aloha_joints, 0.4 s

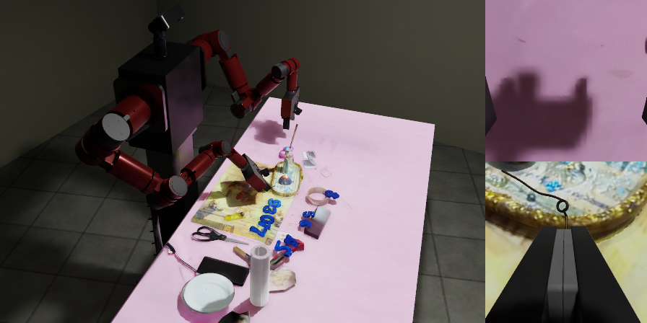R joints 135 -111 6 63 12 -65 -126, 398 49 24, 50 35 -79, 57 -82 0, 0. L joints -114 -89 106 -115 -12 138 -24, 377 433 113, -1 -1 -100, 1 -100 1, 78. Camera 870 -1535 1276, -28 78 -56, 94 34 0
[-1.988, -1.556, 1.850, -2.013, -0.207, 2.406, -0.412, 1.00, 2.351, -1.936, 0.100, 1.108, 0.218, -1.132, -2.197, 0.00]

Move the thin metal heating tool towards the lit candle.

[-1.988, -1.556, 1.850, -2.013, -0.207, 2.406, -0.412, 1.00, 2.364, -1.936, 0.118, 1.151, 0.228, -1.178, -2.207, 0.00]
